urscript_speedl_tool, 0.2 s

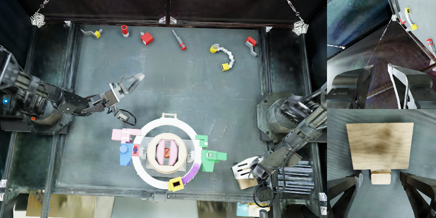R 307 993 48, 1 100 -1, -97 0 -25, 59. L -79 800 343, 88 1 47, -24 86 44, 22. Camera 1008, 0 96 27, 100 0 0

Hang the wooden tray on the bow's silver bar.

speedl(in_tool([0.002, -0.004, 0.001, 0.01, 0.00, -0.03]), a=5) # right
rq_move(18) # right
speedl(in_tool([0.000, 0.000, 0.000, 0.00, 0.00, 0.00]), a=5) # left
rq_move(162) # left
